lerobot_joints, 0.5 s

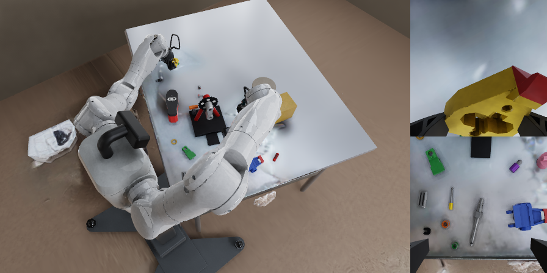R joints 64 -70 -65 -93 90 38 65, 391 -122 334, -5 21 -98, 94 -32 -12, 89. L joints -126 52 79 -57 -128 -36 69, 529 592 79, 44 20 -87, 32 87 37, 61. Camera -6 -449 1199, 30 41 -86, 81 -59 0
{"right_j1.pos": 64.4, "right_j2.pos": -70.1, "right_j3.pos": -65.5, "right_j4.pos": -93.4, "right_j5.pos": 89.9, "right_j6.pos": 37.8, "right_j7.pos": 64.7, "right_grip.pos": 99, "left_j1.pos": -126.4, "left_j2.pos": 51.7, "left_j3.pos": 79.3, "left_j4.pos": -56.5, "left_j5.pos": -128.0, "left_j6.pos": -35.6, "left_j7.pos": 68.9, "left_grip.pos": 68}

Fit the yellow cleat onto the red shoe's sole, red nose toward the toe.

{"right_j1.pos": 64.4, "right_j2.pos": -70.1, "right_j3.pos": -65.5, "right_j4.pos": -93.4, "right_j5.pos": 89.9, "right_j6.pos": 37.8, "right_j7.pos": 64.7, "right_grip.pos": 99, "left_j1.pos": -121.8, "left_j2.pos": 47.8, "left_j3.pos": 86.8, "left_j4.pos": -68.0, "left_j5.pos": -118.7, "left_j6.pos": -37.3, "left_j7.pos": 66.7, "left_grip.pos": 23}
